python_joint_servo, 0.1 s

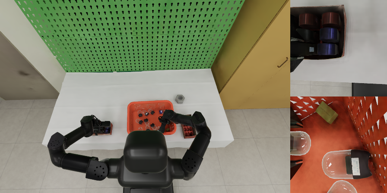R joints -76 -35 118 -86 27 -5 51, 462 -172 22, 18 -6 -98, 33 94 1, 53. L joints -108 80 -140 -113 8 30 -53, 354 428 102, 1 0 -100, -100 -3 -1, 22. Camera -89 -21 1403, 53 3 -85, 1 -100 -2
right.servo_j([-1.328, -0.607, 2.053, -1.495, 0.476, -0.086, 0.891])
right.gripper.move(0.053)
left.servo_j([-1.879, 1.404, -2.450, -1.964, 0.144, 0.530, -0.920])
left.gripper.move(0.022)

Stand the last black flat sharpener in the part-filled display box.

right.gripper.move(0.054)
left.servo_j([-1.864, 1.391, -2.452, -1.950, 0.155, 0.523, -0.901])
left.gripper.move(0.000)
